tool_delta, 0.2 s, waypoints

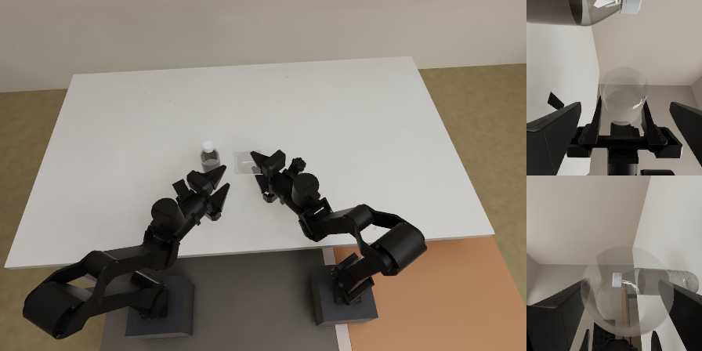R -31 690 448, -69 1 73, 1 100 -1, 63. L -110 692 399, 61 2 79, 0 -100 2, 86. Camera 856, -1 86 51, 100 1 0

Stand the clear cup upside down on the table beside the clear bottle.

R500500500501500500492 L497499546499500499501
